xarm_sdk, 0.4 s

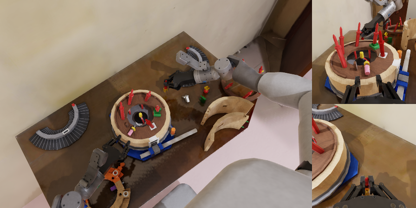R 523 -343 94, 64 58 -50, 67 -74 0, 7. L 418 -39 120, 31 -94 -15, -95 -30 -5, 34. Camera 130 48 901, 37 -31 -88, -65 -76 0
right.set_servo_cartesian([523.4, -342.5, 93.5, -179.8, -59.8, 41.9])
right.set_gripper_position(87)
left.set_servo_cartesian([418.3, -39.2, 119.8, -163.3, -80.8, -88.9])
left.set_gripper_position(394)

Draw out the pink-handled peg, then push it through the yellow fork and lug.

right.set_servo_cartesian([523.6, -340.5, 92.6, -179.6, -59.9, 41.8])
right.set_gripper_position(0)
left.set_servo_cartesian([422.3, -51.7, 115.9, -175.2, -80.6, -77.6])
left.set_gripper_position(398)
